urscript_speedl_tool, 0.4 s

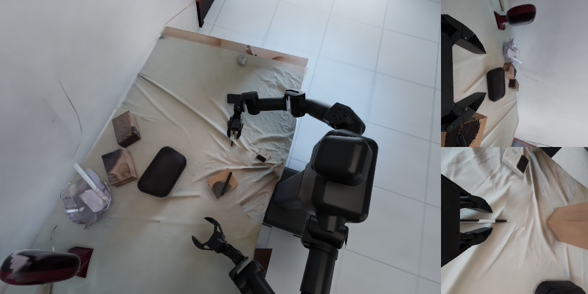R 87 1416 509, -7 88 -47, -99 1 16, 40. L -113 1146 -44, -78 31 54, 57 0 82, 92. Camera 1449, 0 96 29, 100 0 0

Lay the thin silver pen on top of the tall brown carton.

speedl(in_tool([-0.002, -0.003, 0.015, 0.00, 0.00, 0.00]), a=5) # right
rq_move(147) # right
speedl(in_tool([0.000, 0.000, 0.000, 0.00, 0.00, 0.00]), a=5) # left
rq_move(7) # left
